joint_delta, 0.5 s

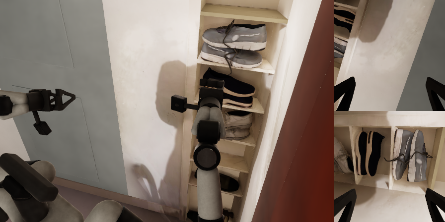R joints -33 43 19 -135 -16 9 -69, 560 -165 252, 86 47 -21, 18 11 98, 89. L joints 15 71 113 -138 25 -47 -92, 320 256 199, 93 1 -36, -13 94 -31, 89. Torso joints 481. Base. Camera -97 -500 736, 64 48 -60, 61 -80 0

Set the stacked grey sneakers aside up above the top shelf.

B524505500
